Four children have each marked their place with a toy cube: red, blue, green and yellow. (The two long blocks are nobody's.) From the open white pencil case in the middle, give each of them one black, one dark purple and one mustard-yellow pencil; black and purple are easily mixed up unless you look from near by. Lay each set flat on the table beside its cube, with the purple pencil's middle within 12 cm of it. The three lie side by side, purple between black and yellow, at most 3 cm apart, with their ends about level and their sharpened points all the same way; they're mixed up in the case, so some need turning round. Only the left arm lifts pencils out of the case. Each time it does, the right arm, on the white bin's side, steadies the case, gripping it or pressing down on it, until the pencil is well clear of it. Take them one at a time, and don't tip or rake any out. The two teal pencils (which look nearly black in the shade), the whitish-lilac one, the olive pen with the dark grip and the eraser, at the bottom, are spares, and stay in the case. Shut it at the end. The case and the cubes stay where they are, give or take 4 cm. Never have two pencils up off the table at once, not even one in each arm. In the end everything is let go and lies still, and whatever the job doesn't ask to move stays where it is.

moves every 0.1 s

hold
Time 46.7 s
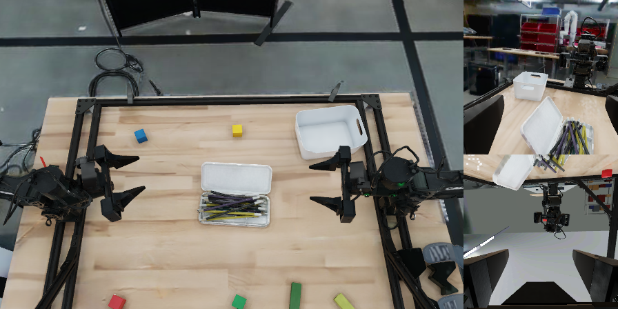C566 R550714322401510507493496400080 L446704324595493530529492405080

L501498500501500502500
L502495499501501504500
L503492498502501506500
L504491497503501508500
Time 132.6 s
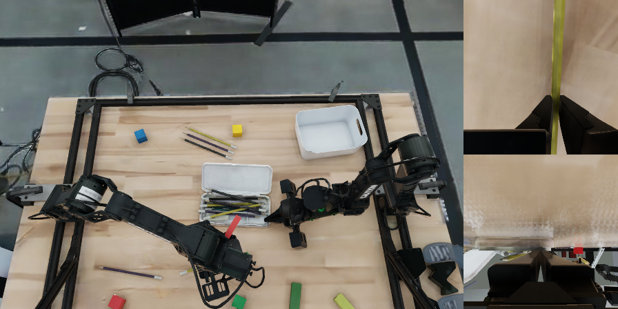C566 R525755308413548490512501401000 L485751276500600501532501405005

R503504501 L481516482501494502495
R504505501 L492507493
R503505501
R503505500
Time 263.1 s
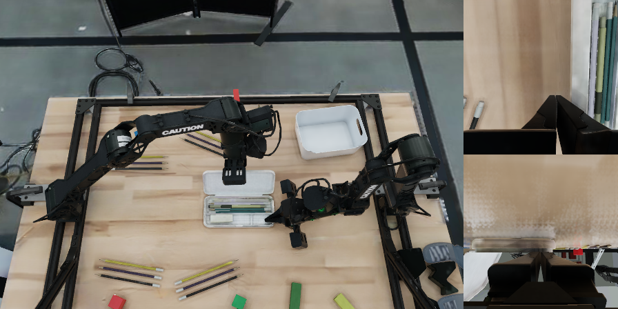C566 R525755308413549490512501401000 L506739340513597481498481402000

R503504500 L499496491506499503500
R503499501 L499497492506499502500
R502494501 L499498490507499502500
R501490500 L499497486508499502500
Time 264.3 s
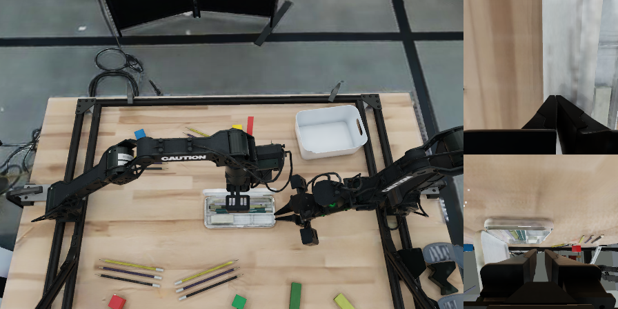C566 R532748309415552490512501401020 L506738327505600501500501400000

R509497501499500500540 L499503485500499501500
R509498501500500500530 L499502487
R509498500500500500517 L499504488500500502500
R510499500500500500507 L499507488
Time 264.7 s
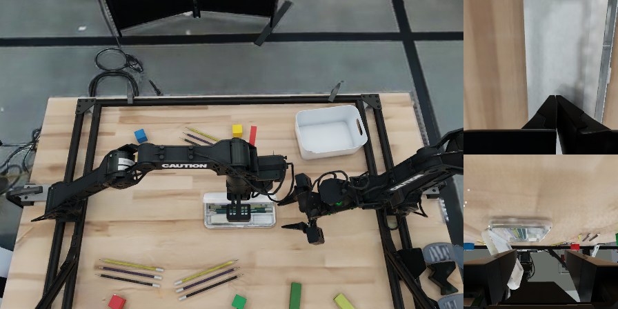C566 R535747310415551489513500401059 L506739321504600501501501400000

R510497500 L499507487
R508499501 L499506490
R508499501 L500505492500500501500
R509497501 L499509490500500503500
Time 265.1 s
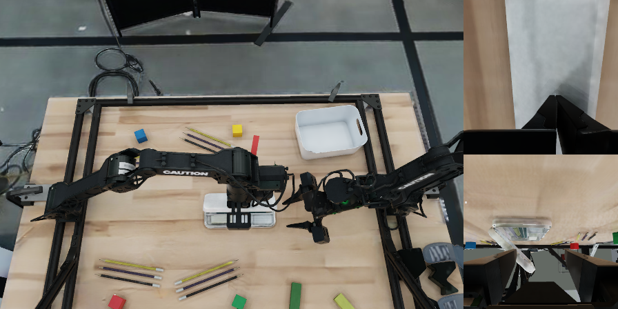C566 R539746310415551489513500401060 L506742317502600501501501400000

R511498501 L499510489500500503500
R508499500 L500508492
R508499500 L500509493500500502500
R510497501 L500511493
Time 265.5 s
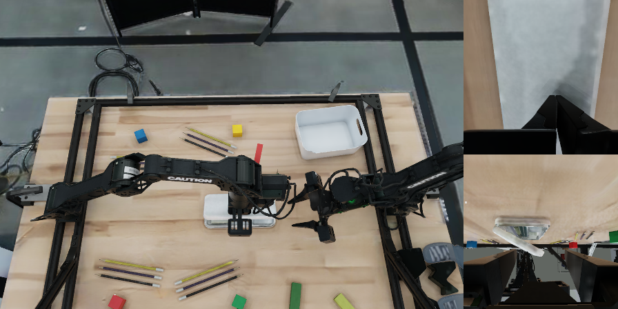C566 R542745310415551489513500401060 L506745314499600501501501400000

R512498501 L499512492
R507499501 L499513492
R502500500 L500514494
L500508497
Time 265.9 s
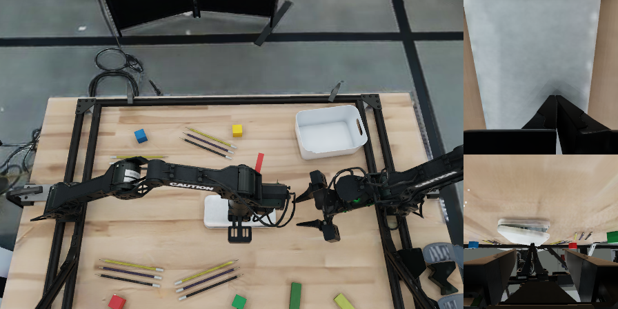C566 R544744311415551489513500401060 L506750311499600501501501400000

L500507498
L499509498
L498501500500500501540
L497492502500500501540
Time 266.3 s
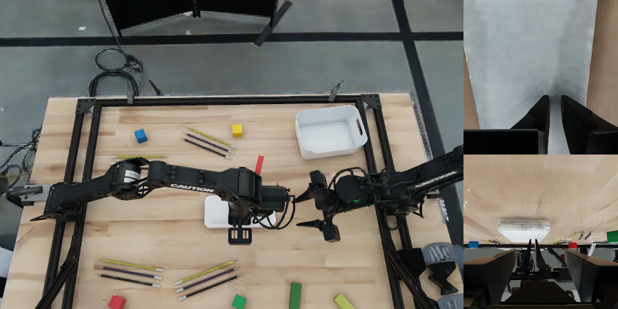C566 R544744311415551489513500401060 L505751311499600501501501400019

L497488504500500500540
L497489504500500500530
L497490503500500500518
L498490503500500500508
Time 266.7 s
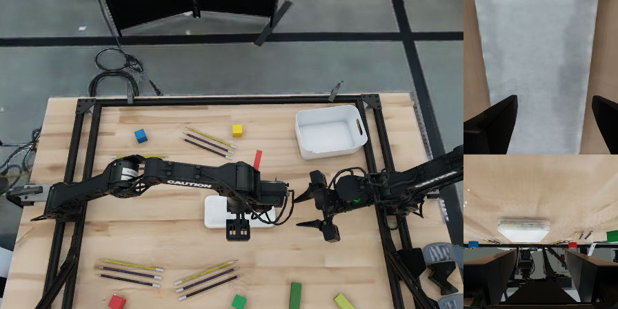C566 R544744311415551489513500401060 L504748312498600501501501400058

L498493503
L499493503
L498494502
L498494502
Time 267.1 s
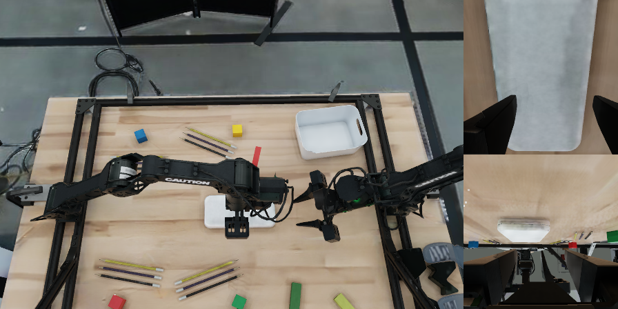C566 R544744311415551489513500401060 L503745313498600501501501400060

L499494502
L499495501
L499496501
L499496501
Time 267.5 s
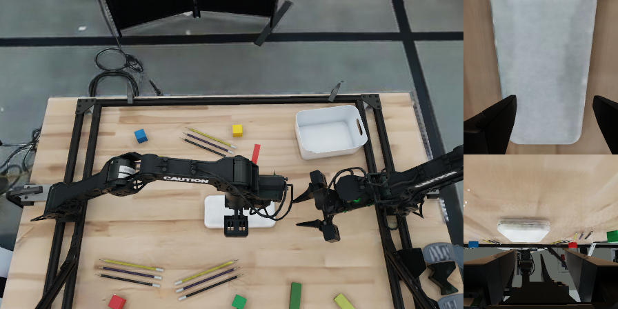C566 R544744311415551489513500401060 L503743313498600501501501400060

L499496502
L499495502
L498495501
L498496501
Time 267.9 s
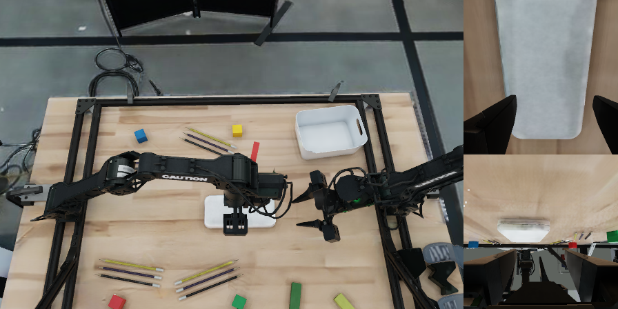C566 R544744311415551489513500401060 L502741314498600501501501400060

L499496501
L499496501
L498496502
L498496501
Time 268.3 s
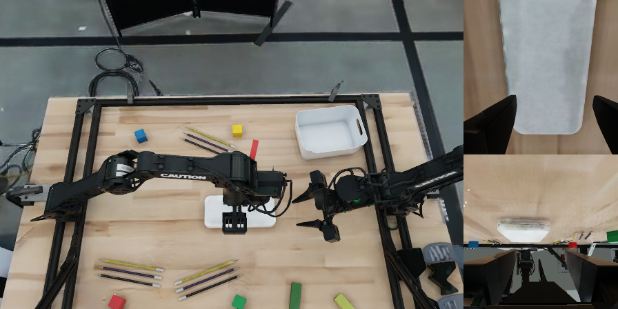C566 R544744311415551489513500401060 L502739314498600501501501400060

L499498501
hold
hold
hold
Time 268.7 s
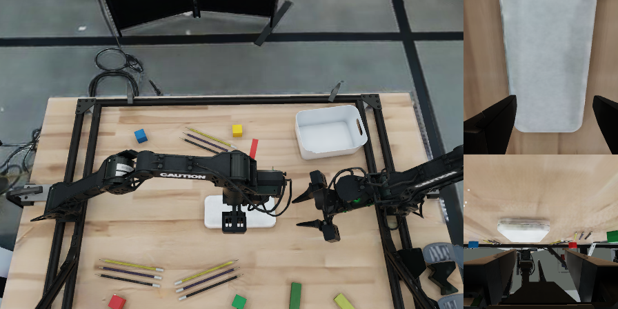C566 R544744311415551489513500401060 L502739315498600501501501400060

hold
hold
hold
hold
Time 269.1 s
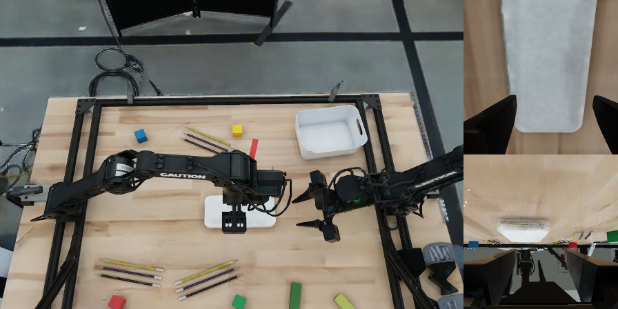C566 R544744311415551489513500401060 L502739315498600501501501400060

hold
hold
hold
hold
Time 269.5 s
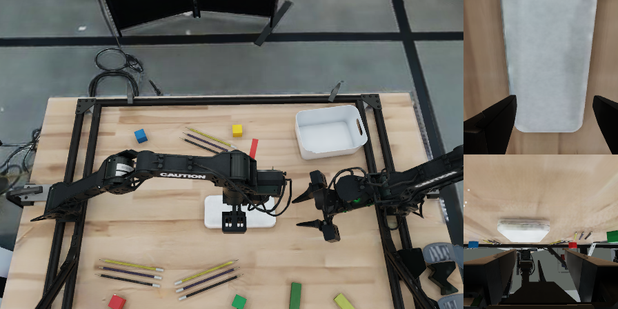C566 R544744311415551489513500401060 L502739315498600501501501400060

hold
hold
hold
hold
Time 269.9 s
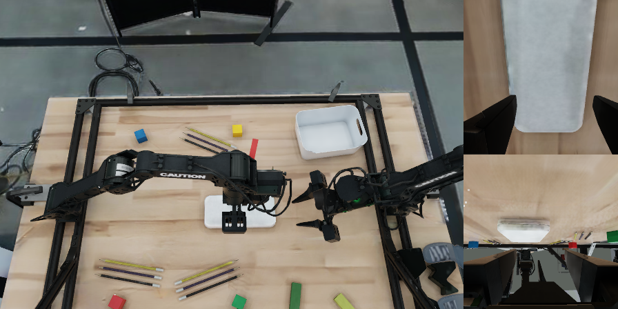C566 R544744311415551489513500401060 L502739315498600501501501400060

done
